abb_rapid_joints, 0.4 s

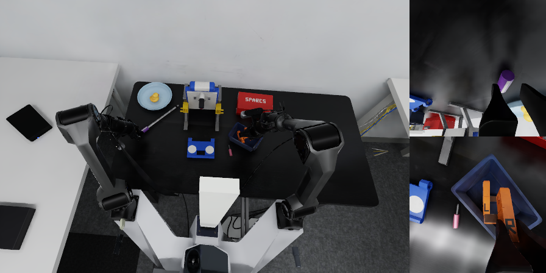R joints 17 107 -51 7 23 -8, 332 -182 103, 26 13 -96, 32 -95 -4, 13. L joints 23 121 -50 -69 31 -53, 358 340 44, 36 -35 -86, 69 72 -1, 33. Camera -150 14 988, 46 1 -89, 5 -100 2
T_ROB_R: MoveAbsJ [17.1,106.6,-51.0,7.0,22.9,-7.6], vmax, fine, tool0;
T_ROB_R: g_MoveTo 12.6;
T_ROB_L: MoveAbsJ [23.5,121.2,-50.1,-68.8,30.7,-52.8], vmax, fine, tool0;
T_ROB_L: g_MoveTo 32.9;

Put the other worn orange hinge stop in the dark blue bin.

T_ROB_R: MoveAbsJ [16.5,106.3,-53.1,1.4,28.3,-5.1], vmax, fine, tool0;
T_ROB_R: g_MoveTo 6.8;
T_ROB_L: g_MoveTo 34.4;
